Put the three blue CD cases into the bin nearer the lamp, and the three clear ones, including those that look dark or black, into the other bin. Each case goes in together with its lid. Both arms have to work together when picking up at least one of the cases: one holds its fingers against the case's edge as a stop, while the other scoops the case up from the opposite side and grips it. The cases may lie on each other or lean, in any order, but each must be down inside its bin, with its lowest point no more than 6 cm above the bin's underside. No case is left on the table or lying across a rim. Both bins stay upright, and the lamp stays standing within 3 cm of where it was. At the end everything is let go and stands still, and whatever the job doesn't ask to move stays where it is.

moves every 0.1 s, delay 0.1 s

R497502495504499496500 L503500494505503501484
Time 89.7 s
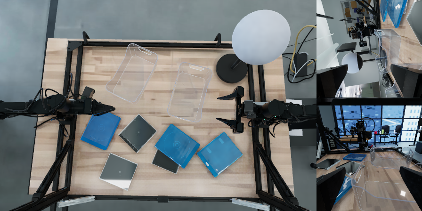C579 R562713285401506511511502599080 L458713286599510498490599512080

R495504489508497493500 L506499487510506502484
R492506484511497489500 L510498481514509502474
R491508481513496487500 L513499478516510503482
R490508479514496487500 L517499477516510503474
R490510478514496487500 L519499477517510503483
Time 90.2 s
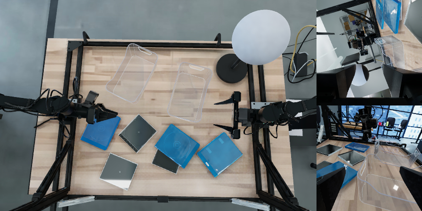C579 R557717276404526507502479598080 L464712275598516486491592538038

R489510477513496487500 L521500478517510503474
R489511478513496487500 L523501480517510503482
R490510478513496487500 L525502482517510503474
R490511479513496487500 L525502484517511503483
R490510479513496487500 L527504487517510504494
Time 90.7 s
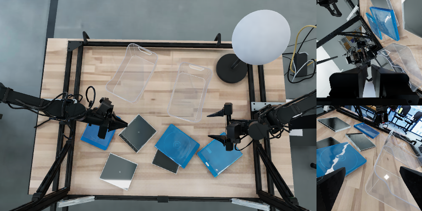C579 R553722266411545508489461591080 L474714267594526476494578563000

R490510479514496487500 L527505488516510503500
R490510478514496488500 L528507491516510503500
R490510479513497488500 L527510493517511503500
R491511479512496487500 L527512496517511503500
R491510480512496487500 L526514498517510503500
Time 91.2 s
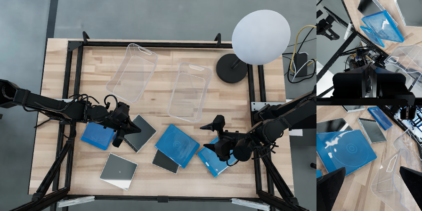C579 R548728256423561515472446580080 L487719262587539469504556583000

R491511480513496488500 L525516500517510503500
R491511480513496488500 L524517501517510503500
R491511481513496488500 L521522503517510504500
R491511482512496488500 L519523503517511504500
R492511481512496488500 L515526503517511503500
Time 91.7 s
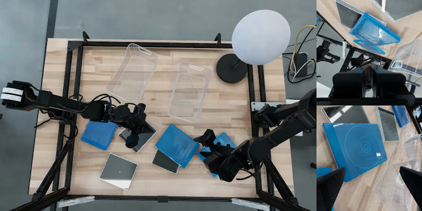C579 R543733247436573524455439565080 L498728263579552467518531593000

R492512483512496488500 L513527503516510503500
R495508490507498493500 L508516502510506502500
R496507493506498495500 L504515502509505502500
R497509493506498494500 L504517502509505502500
R497509492506498494500 L504518502510506502500
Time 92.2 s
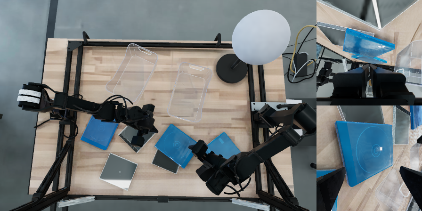C579 R541739241446578533442438553080 L502739264572562469531511594000

R498506495504499496500 L503511501507504501500
R498504496503499497500 L501509501505503501500
R499504497503499498500 L501510501504502501500
R500505498502499498500 L501509500504502501500
R500504498502499498500 L501507500503502501500
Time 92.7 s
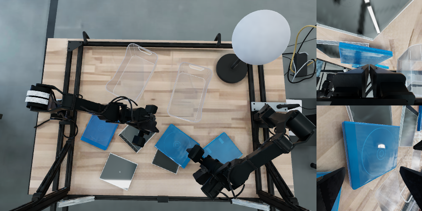C579 R540741240449579536439438549080 L502744264570565471535504594000

R499503498 L501506500502502501500
R499503499501500499500 L501506500502501501500
R499504498501500499500 L501505500503501500500
R499503498502499498500 L500506500503502500500
R500502498 L500505500
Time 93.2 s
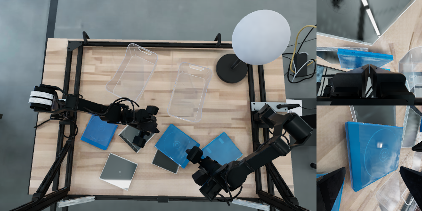C579 R539742239451579537437439547080 L503746264569567472537500593000

L500504500
L500502500
hold
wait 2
R499509500 L502510499
R496517500500501501500 L504520500
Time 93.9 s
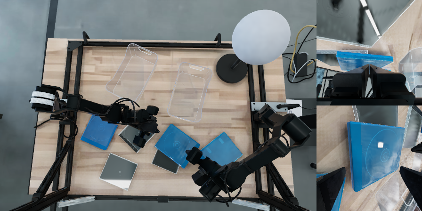C579 R539744239452579537436439546080 L503748265569567472538499592000

R495520503 L504518498
R493517505 L504510497
R490510508 L505505496
R488503509 L505504496
R490495508501500501500 L503503499
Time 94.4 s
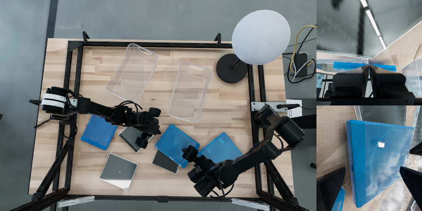C579 R535750242451579538437438547080 L505754263569567472539499592000

R494489505502500503500
R495477503503497506500
R494467503503495507500
R492465505501491508488
R491471506499490508487
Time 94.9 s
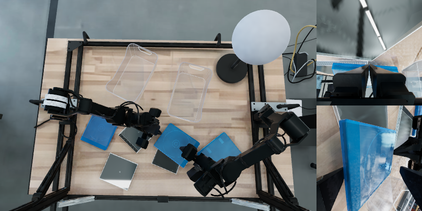C579 R532739244442573537439432541076 L505754263569567472538499592000

R494482504499492505492
R495487505496492504483
R494489507494492505484
R493490506494492505490
R496492503496495503500
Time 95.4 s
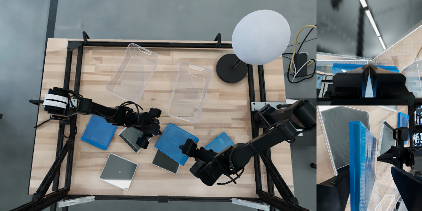C579 R528732246431569521440429537053 L505754263569567472538499592000

R498494503495495503487
R497495504494495504487
R497496503495496504492
R498497502496497503487
R498496502495497503488
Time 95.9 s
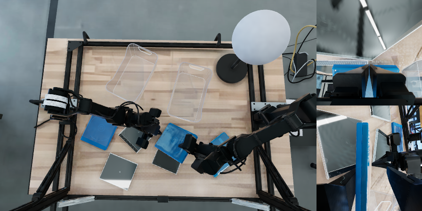C579 R527730248426567511442429539036 L505754263569567472538499592000

R498497503495496503492
R499497502496497502500
R500500501495496503472
R500501501493495504472
R500501500495496503484
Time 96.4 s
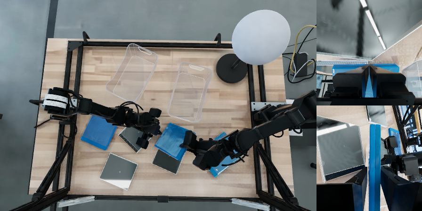C579 R526730248422563500443429541014 L505754263569567472538499592000

R500500500498499501486
R500499500500500501486
R500498500500500501486
hold
hold
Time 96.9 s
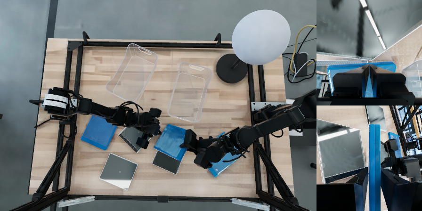C579 R526730248422562498443429542014 L505754263569567472538499592000

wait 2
L493497496
L486493493
L480491492
L479489492
R494489506 L479489493
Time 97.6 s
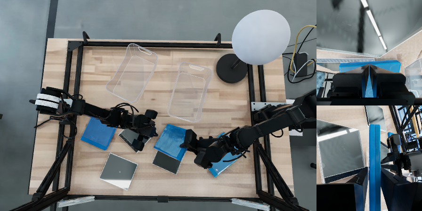C579 R526729248421562498443429542014 L499751260569567472539499592000

R487478514 L479489493500500501500
R487477513 L484492496
R488479512 L484490497
R486476514 L480489497
R488478512 L483491498
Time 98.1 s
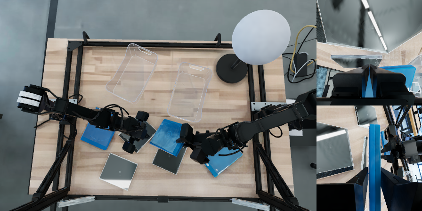C579 R520719255421562498443429542014 L489745258568567472539500592000

R488478511 L484491499
R486476514 L481490499
R488479513 L485492498
R488479512 L485493500
R486476513 L483490502
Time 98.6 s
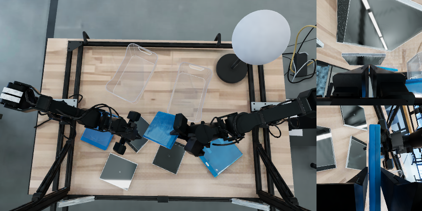C579 R514709261422562498443429542014 L482741258568567471539499592000

R488478512 L485493503
R488480512 L486492502
R486477513 L484490502
R488478512 L487492502
R498490510500506500490 L487493504
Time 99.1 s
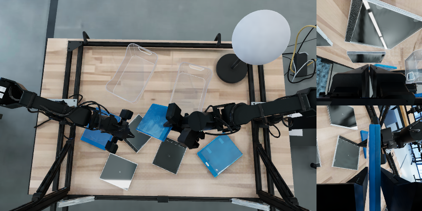C579 R508697268421562498443429542014 L474737259568568472539499592000

R506501510499511499490 L483491505
R510502516498516498490 L481491506
R512501519497519498490 L482490506500500501500
R514501520497520498490 L483491506
R514501521497520498490 L484491506
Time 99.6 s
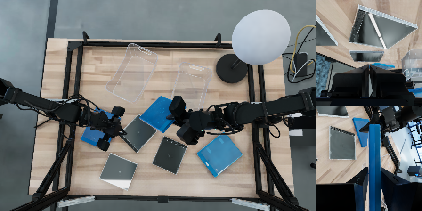C579 R513697276425564517455432558014 L466732262568568472538500592000

R515501522497519497490 L485493507
R515501522497519497490 L486493508
R515501522498519498490 L487494508
R515501521498520498490 L487495507
R515501522497520498490 L488495507
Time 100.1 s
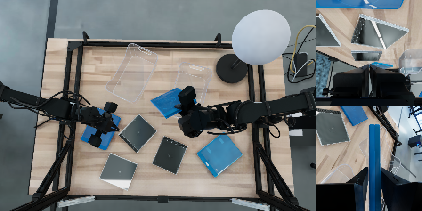C579 R521698286437568538474436572014 L459729266568568472538500592000

R515501522497520498490 L489494506
R515502522497519497490 L490496507
R515501522498519497490 L491497507
R515501522497520498490 L492499506
R515501522497520498490 L493501506
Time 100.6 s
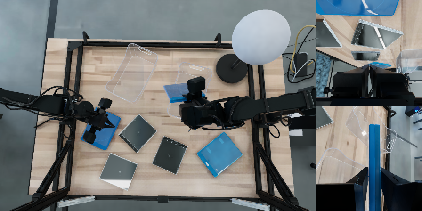C579 R528698297456572553497440580014 L454727269568568472538500592000

R515502521498520498490 L494500506
R516501521498520498490 L494501505
R515501520498517498490 L495502505
R514501520498515498490 L496501505
R510515519495508499490 L496500504
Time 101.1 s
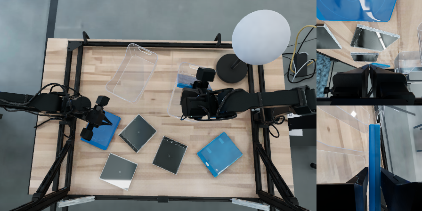C579 R537699308478576561522443579014 L452727272568568472538500592000

R506526519492503502490 L496501503
R504531518490500503490 L497501502
R504532517490499503490 L498500502
R504532517490500502490 L498500502
R504531516491500502490 L498501502
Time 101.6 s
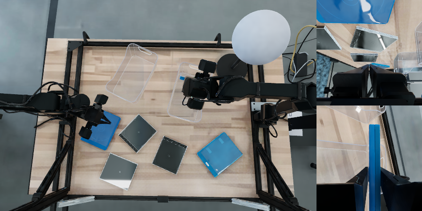C579 R539713316476583550525456586014 L451727273568568472538500592000

R503530514492499502490 L498500502
R503532513493499502490 L498500502
R502519511496500501514 L497501502
R503505509498500500512 L498500502
R497505491499500500524 L498500502
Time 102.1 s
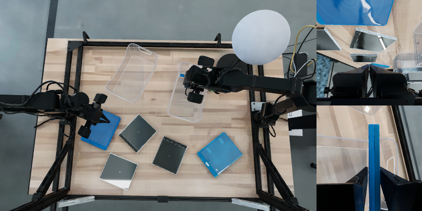C579 R541723322473587541526465590027 L450728274568568472538500592000

R493510474499500500515 L498501502
R490515465500500500519
R491517468500501500511
R493523476500500500512
R495525484500500500506
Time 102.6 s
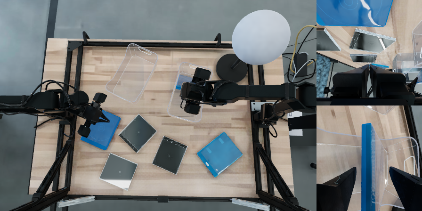C579 R537730309473587541527466590051 L449728275568568472538500592000

R497524490
R498517493
R499504494
R499493495
R499490496
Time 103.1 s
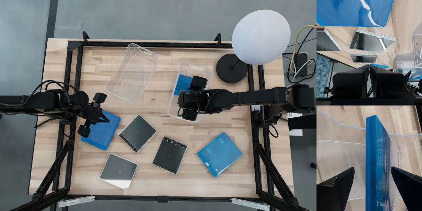C579 R536735305474587541526465590054 L449728275568568472538500592000

R499491497
R500493498 L500499501
R500494498
R499495498
R499495498
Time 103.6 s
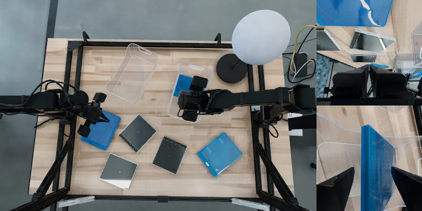C579 R536732304474587542526465590054 L449728275568568472538500592000

R499495498
R499495498
R500497499
hold
hold
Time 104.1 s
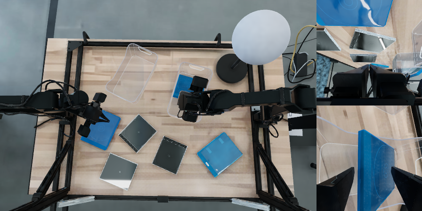C579 R536730303473587542526465590054 L449728275568568472538500592000

hold
hold
hold
hold
hold
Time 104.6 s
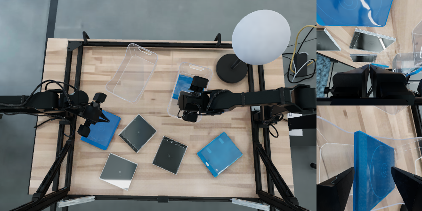C579 R536730303473587542526465590054 L449728275568568472538500592000

hold
hold
hold
hold
hold
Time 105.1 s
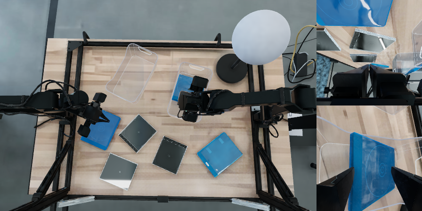C579 R536730303473587542526465590054 L449728275568568472538500592000

hold
hold
hold
hold
hold
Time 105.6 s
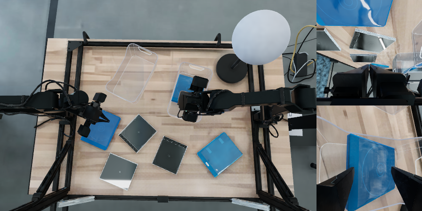C579 R536730303474587542526465590054 L449728275568568472538500592000

hold
hold
R499487495 L502502499499496504516
R497473489 L505505497497493508516
R497477491 L504503498497494506513
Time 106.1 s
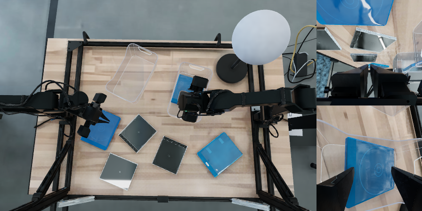C579 R535726301474587542526465590054 L450728274567570474534503594014

R492488486499500505490 L506505498496492508518
R484493479498501510490 L508507496495489511517
R478495472498501512483 L510508495495487512526
R477497472499502511488 L509508495495489511517
R479498474499501510493 L508507496496491509510
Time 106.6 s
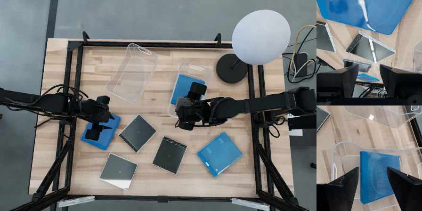C579 R527722291462583541532470590035 L453732272557580479516515598047

R479501474499501510489 L507507496496492509517
R477503472498501510489 L507507496496492509517
R477504470498501510493 L508506496496491509510
R477505470498501510489 L508506496496491509518
R477507471499501510490 L508507496496491509516
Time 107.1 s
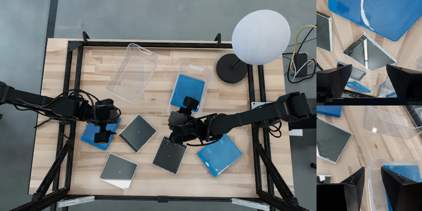C579 R516723278449576540538478590020 L457735269546587481499522598070

R478508471499501510494 L507507497496491509510
R478509472499501510492 L507508496496491509500
R478510472499501510493 L507507496495491509500
R479511473499501509500 L506508496496491509500
R480512475498501510496 L507507496496491509500
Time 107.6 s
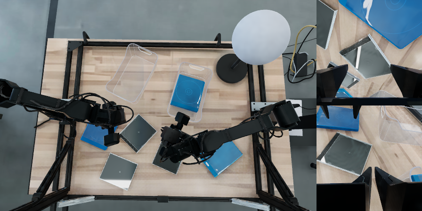C579 R504729264438567540543486589004 L460739268535592481480527594079

R479514474498501510500 L507509496496491510500
R481513476499501509500 L506508497495491509500
R483514477499501508500 L505508497495491509500
R484513480499501508500 L505508497496492508500
R486513482499500506500 L505507497497493507500
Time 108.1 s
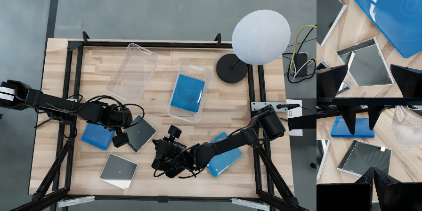C579 R494737252428557540546495589000 L463743265522595479460528588079

R490509487499500504500 L503505498498495505500
R492506490499501504500 L502504499498496504500
R494507492 L501506499498496504500
R494507493500500502500 L501505499498496504500
R495505493 L501504500499497503500
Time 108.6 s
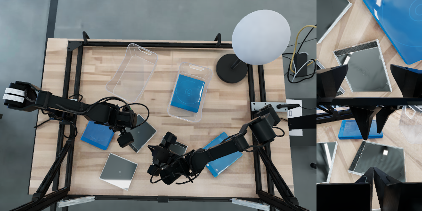C579 R491740248426553540547498588000 L464746265516596478452527584079

R496504494500500502500 L501502500
R497503495 L500502500499499501500
R497503496 L500502500499499502500
R497502497500500501500 L500503500
R498503497 L500502499499498501500
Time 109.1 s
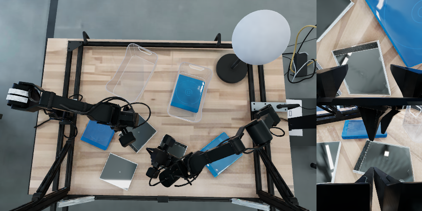C579 R489742246425552540547499588000 L464747265514596477450527583079

R498503497500500502500 L500502500
R499502497
hold
hold
hold
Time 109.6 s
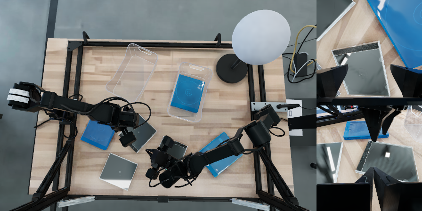C579 R489742245424550540547500588000 L464747265514596477449527581079

hold
hold
hold
hold
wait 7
R499514502498500496500 L501506499500500501500
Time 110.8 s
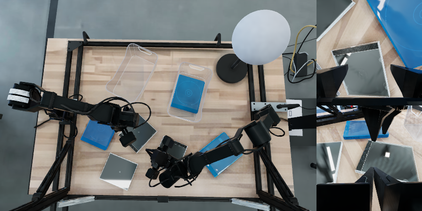C579 R489743245424551540547500588000 L464748265514596477448527581079

R498530503496500491500 L502510499
R498532503497501491500 L501511499
R497525502496500490500 L502510497
R495519502494499490500 L505510495
R496514503496500493500 L510507491
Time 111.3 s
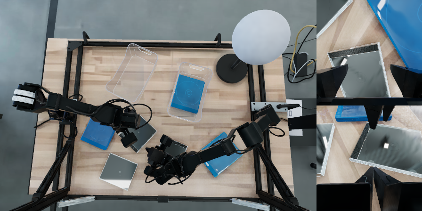C579 R488755246433565536547499588000 L465752264513596477449527582079

R499510501 L514503489
R500505499 L509503494
R500503499 L502505499
L501503499
L504500496
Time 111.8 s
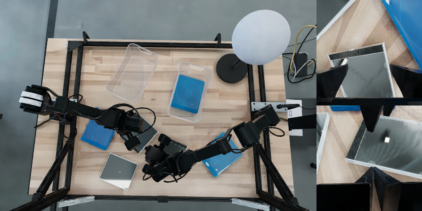C579 R488758247435566536547499588000 L468754261514596476449527581079

L506498495
L507496495
R500502502 L507494493503501495500
R500501502 L507492492507501488500
R500501502 L505491493509503484500
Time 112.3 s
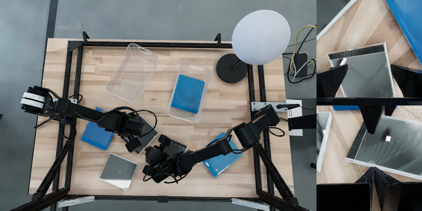C579 R488758245434567535546499589000 L469754259517597483450523583081

R499500504 L504489493509504484500
R499501505 L504488493509504484500
R499501505 L504489494509502483500
R499500505 L506490494509499483500
R499501505 L506492495510496484500
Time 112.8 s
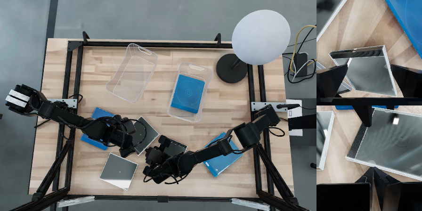C579 R488758244434567534546500589000 L469751259541591499459519589081

R499500505 L507492496509492486500
R499500506 L508492496507488488500
R499501506 L508491498502486493500
R499501505 L508490499499485495500
R499501506 L507489500494485498500
